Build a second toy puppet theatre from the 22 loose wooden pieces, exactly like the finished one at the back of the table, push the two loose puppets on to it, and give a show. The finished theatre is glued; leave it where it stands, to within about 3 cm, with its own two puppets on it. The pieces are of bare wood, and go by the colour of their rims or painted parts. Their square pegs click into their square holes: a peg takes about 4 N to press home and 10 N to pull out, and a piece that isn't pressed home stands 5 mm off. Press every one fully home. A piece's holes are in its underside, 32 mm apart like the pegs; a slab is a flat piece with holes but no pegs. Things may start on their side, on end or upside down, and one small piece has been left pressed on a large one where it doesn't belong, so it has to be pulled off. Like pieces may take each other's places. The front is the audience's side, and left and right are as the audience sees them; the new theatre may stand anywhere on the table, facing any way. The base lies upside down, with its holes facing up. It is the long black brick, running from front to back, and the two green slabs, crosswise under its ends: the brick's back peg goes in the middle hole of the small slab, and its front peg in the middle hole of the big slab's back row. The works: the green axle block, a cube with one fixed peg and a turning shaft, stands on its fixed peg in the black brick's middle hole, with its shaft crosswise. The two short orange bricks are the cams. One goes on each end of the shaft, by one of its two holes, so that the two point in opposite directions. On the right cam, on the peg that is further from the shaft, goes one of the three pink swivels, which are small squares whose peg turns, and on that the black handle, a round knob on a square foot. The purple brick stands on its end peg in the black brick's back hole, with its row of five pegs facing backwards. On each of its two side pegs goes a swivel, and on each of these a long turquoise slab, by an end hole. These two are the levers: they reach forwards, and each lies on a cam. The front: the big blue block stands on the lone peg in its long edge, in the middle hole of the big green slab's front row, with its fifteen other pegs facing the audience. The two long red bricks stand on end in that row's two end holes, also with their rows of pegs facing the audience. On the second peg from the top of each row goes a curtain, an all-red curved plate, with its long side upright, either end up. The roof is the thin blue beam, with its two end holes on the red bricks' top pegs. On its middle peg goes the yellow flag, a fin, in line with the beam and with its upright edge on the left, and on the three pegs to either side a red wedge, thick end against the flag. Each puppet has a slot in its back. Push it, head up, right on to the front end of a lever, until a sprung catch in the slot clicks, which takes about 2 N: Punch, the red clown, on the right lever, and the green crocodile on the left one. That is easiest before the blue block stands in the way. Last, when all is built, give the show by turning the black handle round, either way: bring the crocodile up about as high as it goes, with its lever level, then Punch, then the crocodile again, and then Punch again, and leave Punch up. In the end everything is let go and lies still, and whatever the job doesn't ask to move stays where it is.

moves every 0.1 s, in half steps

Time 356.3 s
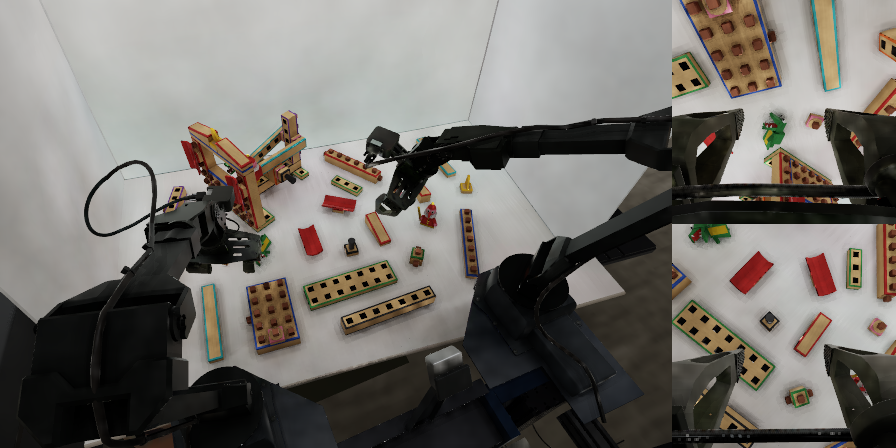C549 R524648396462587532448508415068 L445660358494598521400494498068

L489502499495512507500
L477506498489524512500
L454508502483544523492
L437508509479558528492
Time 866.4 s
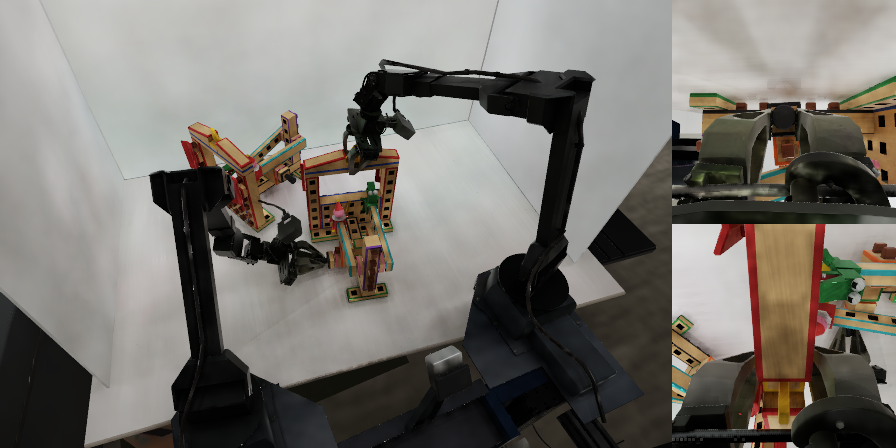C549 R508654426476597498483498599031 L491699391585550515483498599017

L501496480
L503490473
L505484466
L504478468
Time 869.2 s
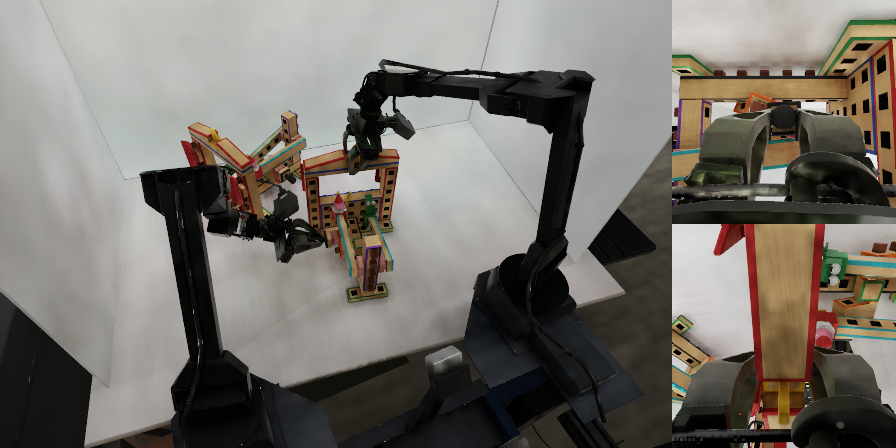C549 R508654426476597498483498599031 L490686398585550516483498598017

L504468468
L504476462
L504488468
L502494475
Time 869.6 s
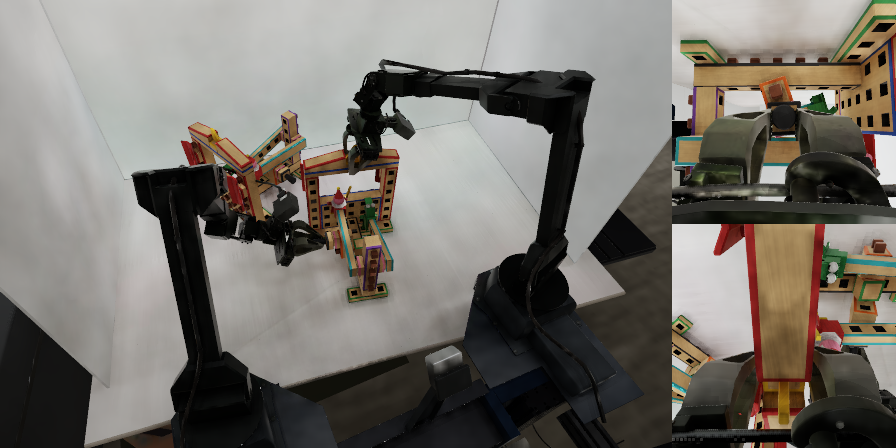C549 R508654426476597498483498599031 L491683393585550517482498598017

L500498484
L500498487
L499500490
L499500493
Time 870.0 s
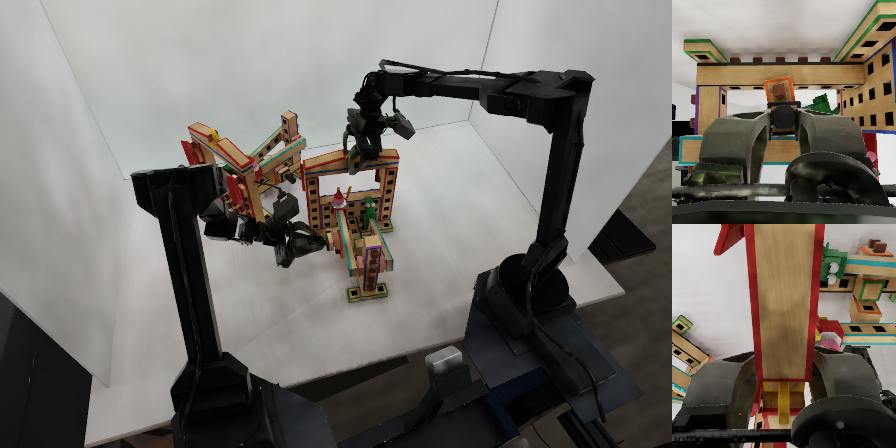C549 R508654426476597498483498599031 L491683393585550517482498598017

L499500493
L499500493
L499500493
L499498496
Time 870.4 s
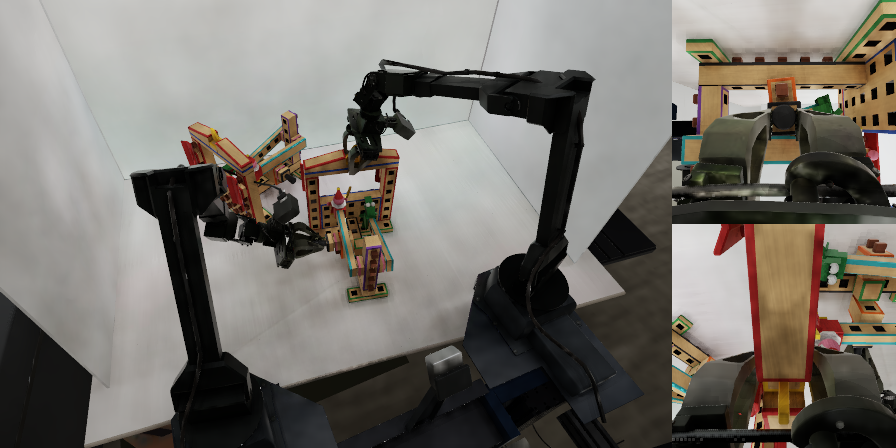C549 R508654426476597498483498599031 L491683392585550516482498598017

hold
hold
hold
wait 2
L499500496
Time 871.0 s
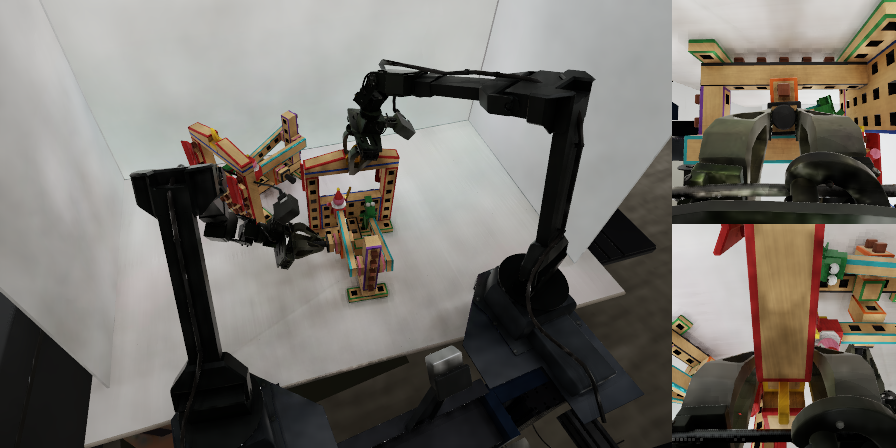C549 R508654426476597498483498599031 L491683391585550516483498598017

L499500490
L500506482
L502508475
L503516473
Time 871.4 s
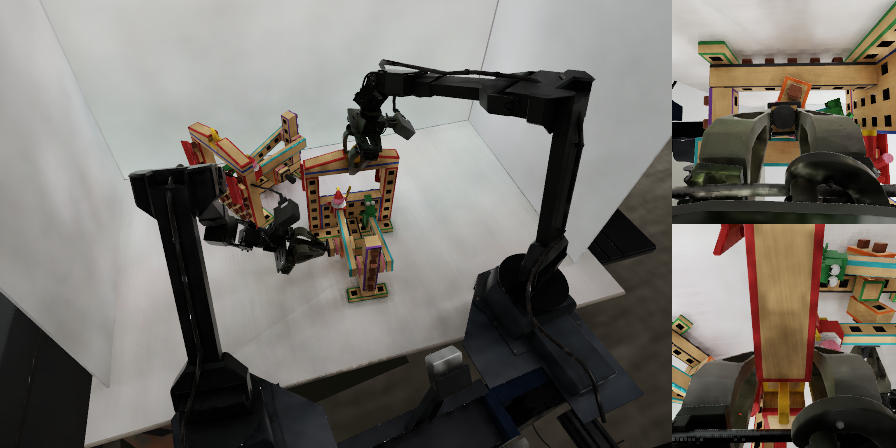C549 R508654426476597498483498599031 L492683388585550516483497599017

L505522472
L503530476
L503538479
L503546485
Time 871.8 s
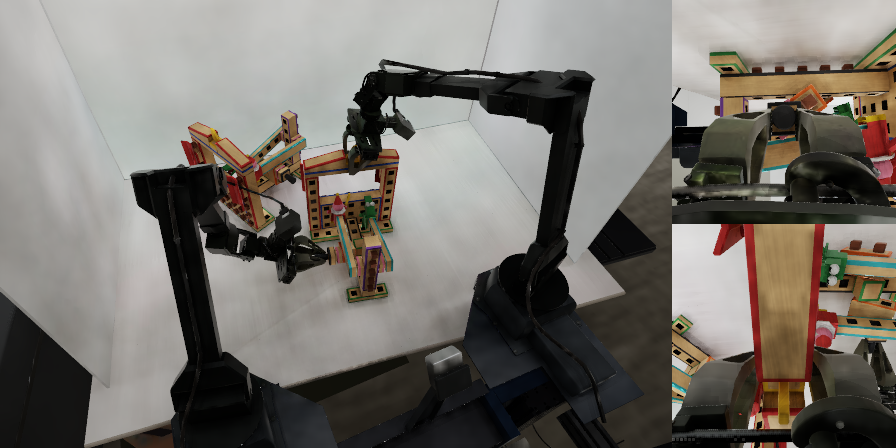C549 R508654426476597498483498599031 L492686385585550517483495599017

L502548490
L500546500
L499546508
L497544518
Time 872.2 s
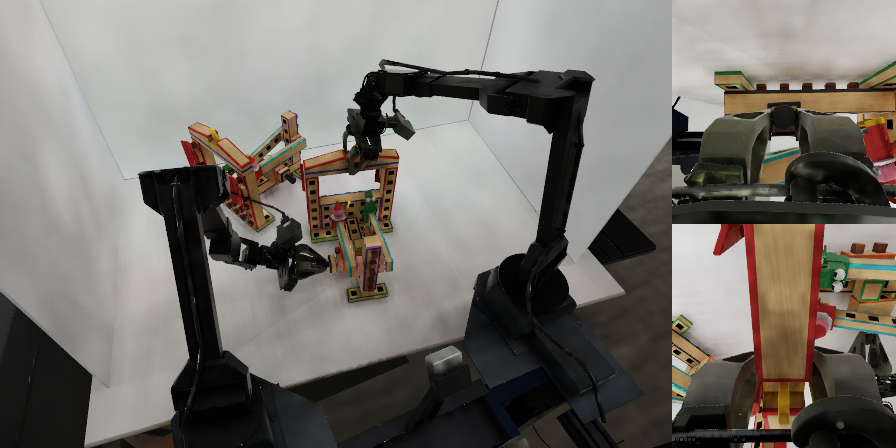C549 R508654426476597498483498599031 L492693384586549516483497599017

L495540525
L495532534497498500490
L496528538
L494520542
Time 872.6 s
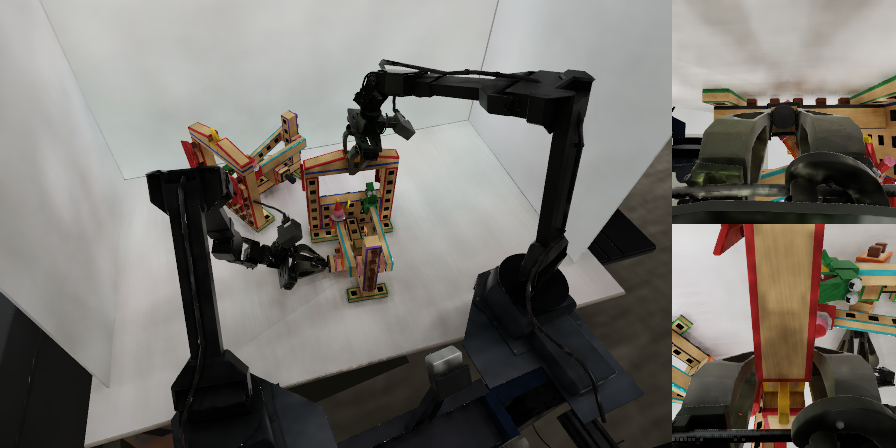C549 R508654426476597498483498599031 L492698388585550515484498599017

L494510545
L492500546
L492492549
L492482546
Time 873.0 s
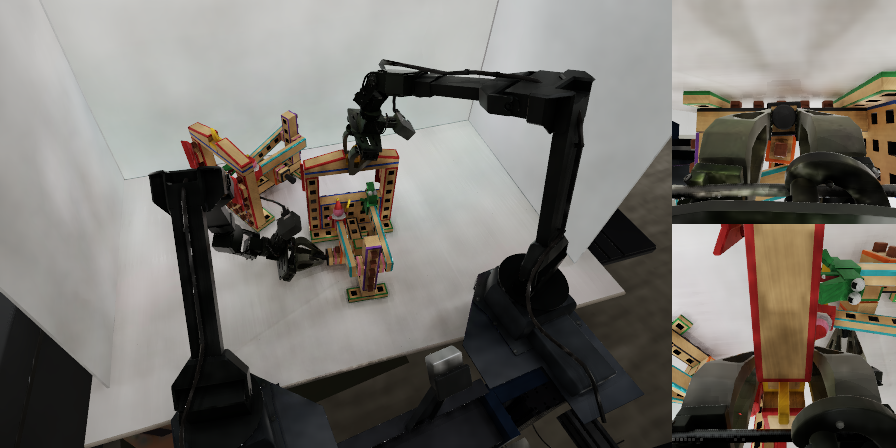C549 R508654426476597498483498599031 L491698393585551514484499599017

L494478542
L494470536
L495462531
L495454525
